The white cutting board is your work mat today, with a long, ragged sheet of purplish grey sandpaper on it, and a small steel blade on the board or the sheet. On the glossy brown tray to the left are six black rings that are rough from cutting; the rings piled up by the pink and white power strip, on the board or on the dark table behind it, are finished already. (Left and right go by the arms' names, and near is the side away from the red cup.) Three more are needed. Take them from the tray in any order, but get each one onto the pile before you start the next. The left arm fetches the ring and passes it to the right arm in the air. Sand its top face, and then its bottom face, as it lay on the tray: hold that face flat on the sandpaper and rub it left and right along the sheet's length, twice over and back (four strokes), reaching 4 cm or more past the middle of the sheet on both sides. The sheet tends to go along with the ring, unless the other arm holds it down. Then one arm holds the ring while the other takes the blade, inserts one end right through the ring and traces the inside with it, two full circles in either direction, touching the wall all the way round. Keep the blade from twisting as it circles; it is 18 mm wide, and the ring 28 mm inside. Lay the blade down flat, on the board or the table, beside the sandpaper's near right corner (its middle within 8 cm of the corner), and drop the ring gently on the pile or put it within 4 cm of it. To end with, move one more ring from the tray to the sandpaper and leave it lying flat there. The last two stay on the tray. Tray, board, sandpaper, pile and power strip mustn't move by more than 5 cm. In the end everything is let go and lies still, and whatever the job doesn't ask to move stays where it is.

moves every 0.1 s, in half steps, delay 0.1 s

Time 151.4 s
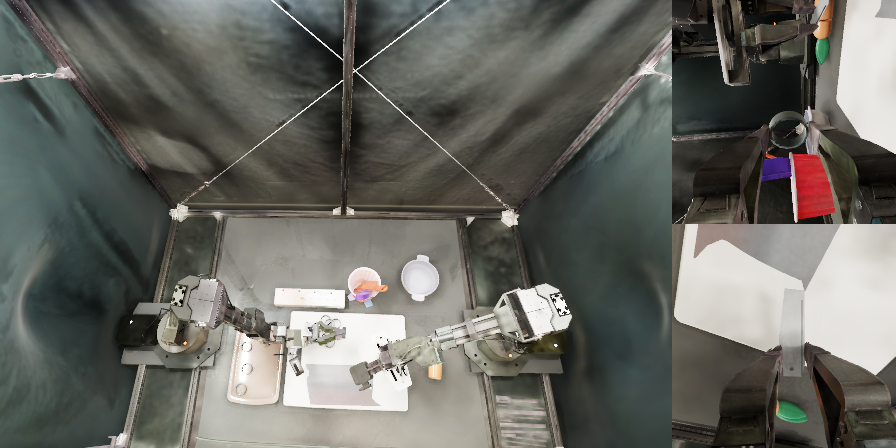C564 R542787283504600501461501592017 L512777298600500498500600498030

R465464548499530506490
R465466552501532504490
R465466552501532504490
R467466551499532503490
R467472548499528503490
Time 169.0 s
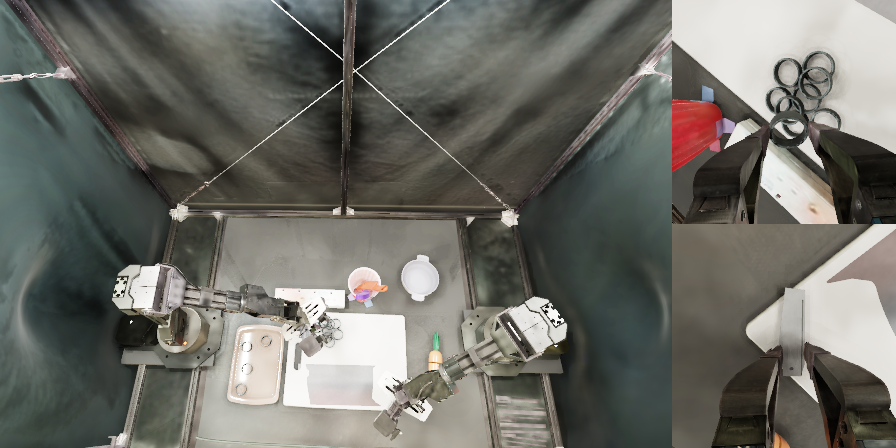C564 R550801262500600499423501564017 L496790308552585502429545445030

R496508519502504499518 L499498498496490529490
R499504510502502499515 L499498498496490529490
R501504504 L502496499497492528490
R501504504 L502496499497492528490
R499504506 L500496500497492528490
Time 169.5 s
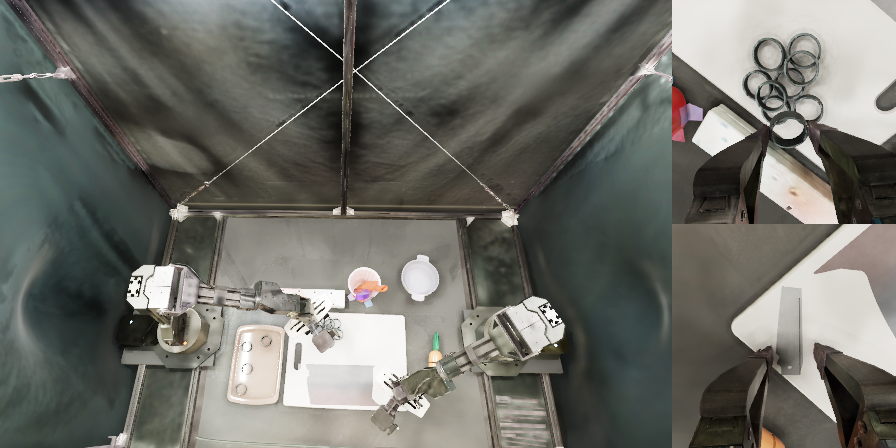C564 R549802265501600500425501566033 L493792309529596502427524436030

R499494506 L500496500497492528490
R501484504 L500496500497492528490
R498476504 L503494498499494520490
R494472499 L507492496502498513490
R489468495 L510488493502500506490
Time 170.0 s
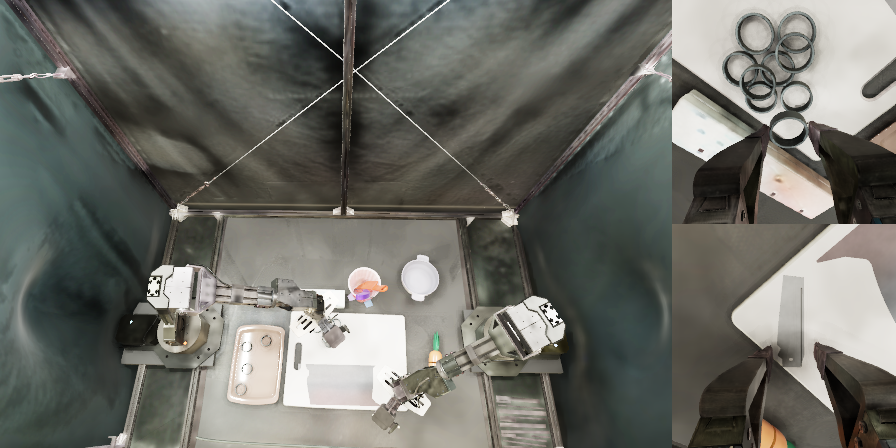C564 R551802266503600501425502566034 L490794311506600501431505428030

R489468495497500507500 L510488493501502504490
R489468495497500507500 L511488495502502503490
R489472495 L511490495
R489478495 L511488495503502501490
R488480493 L511488495
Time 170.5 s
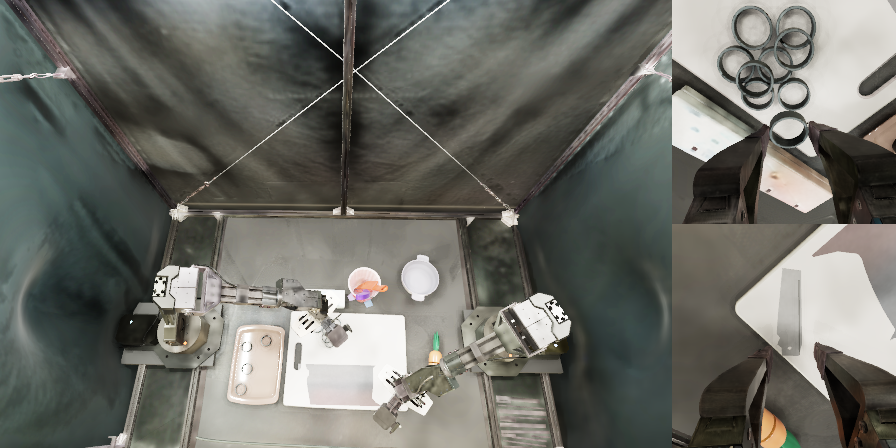C564 R551798266503600501424501566034 L489794311500600501432501426030

R488482493 L513488494
R488484493 L513488494
R489486495 L511490495
R488486493 L506492494
R488486493 L504496495
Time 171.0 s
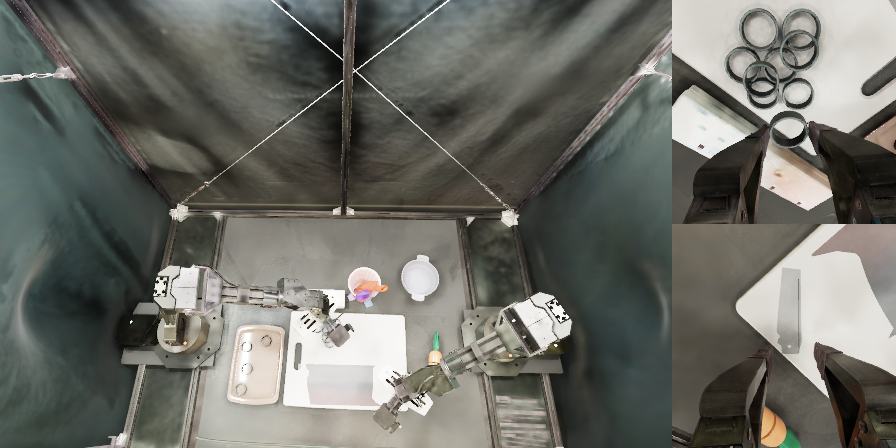C564 R550797266502600501424501566034 L490793311501600502432502427030

R492488496 L501498494
R496494498
hold
hold
hold
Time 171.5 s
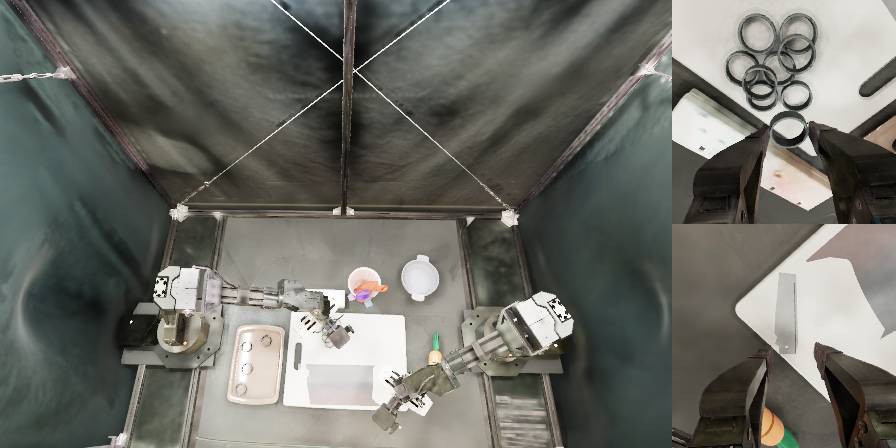C564 R549796266501600501424500565034 L491793310501600502431502427030

R496498501498502504500 L500506500498496501490
R492496503496504508500 L500512500498490501490
R486492512491512518518 L500524500498478501490
R485490520486518526518 L498536501500470500490
R482488524483520533511 L496544501499468503490
R479488526483522536500 L490546499499468503490
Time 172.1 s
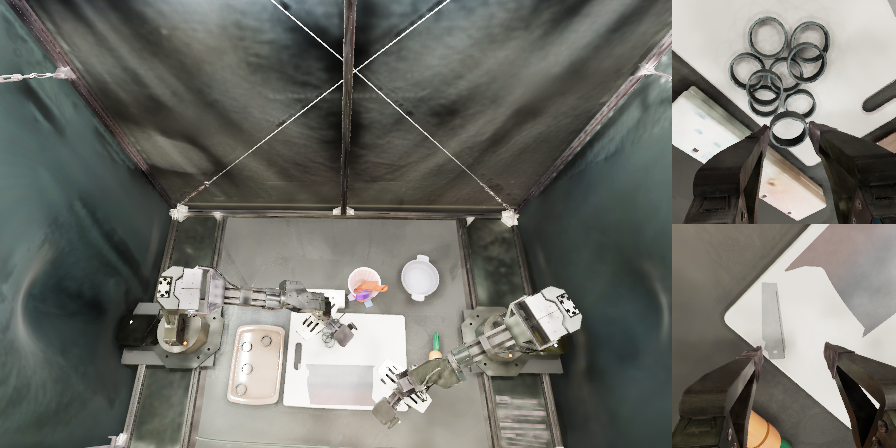C564 R546793267487599494429495570051 L492796310501600502442502419030

R477488527481522537500 L488534501499478503490
R477490527481522537500 L488524501499488503490
R478488529481522537500 L489516502501494504490
R477488527481522537500 L487514502
R476488528483522536500 L488510501499498503514
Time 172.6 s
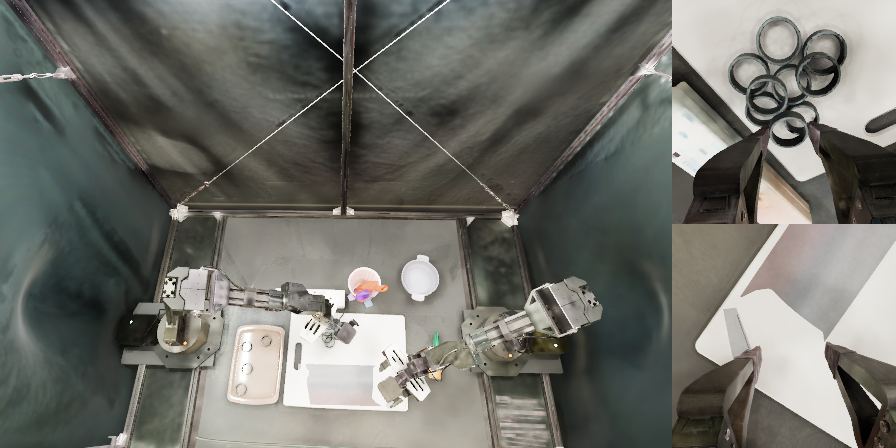C564 R540788273457589485444487582052 L492800310501600502452502412030

R475488531482524534500 L488510501499498503512
R475486531483522536500 L489508502499500503509
R473486532481522537500 L489508502
R472486533481522537500 L492494503
R473486535483520536500 L495480503
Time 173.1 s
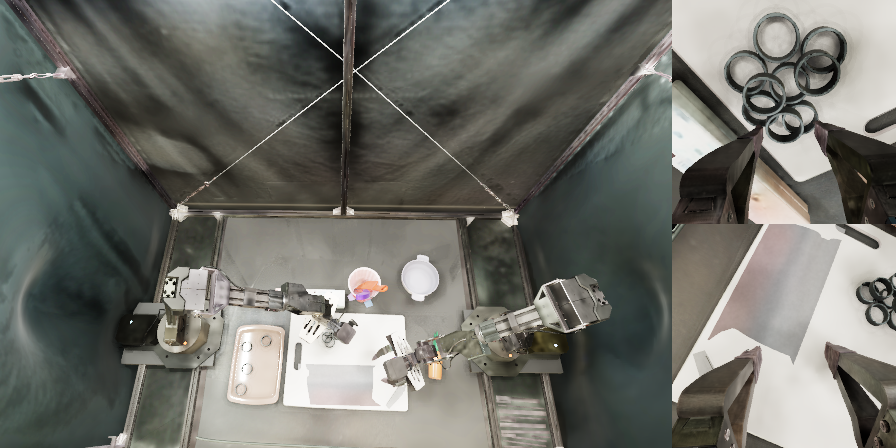C564 R533783279431570483464486592052 L491801310500600502452502412041

R473486535483520536500 L490456499
R473488535483520536500 L491430497501504497500
R475490534483518533500 L471432488501510494512
R476492533485518532500 L448448480500518493512
R482496527490514524500 L446468476501518494508
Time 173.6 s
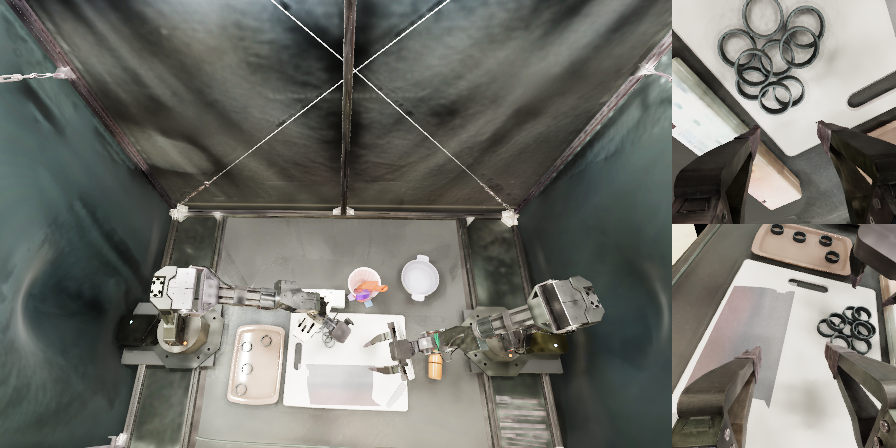C564 R525777286411544487481490598052 L486793309499600502450501413049

R487498523490512521500 L438482476499520496500
R485498524489510519500 L432492474501524497500
R485498527488510522500 L422496470501526497500
R493504519493508514500 L447498478501518497500
R491502516493506514500 L448504480499518498500
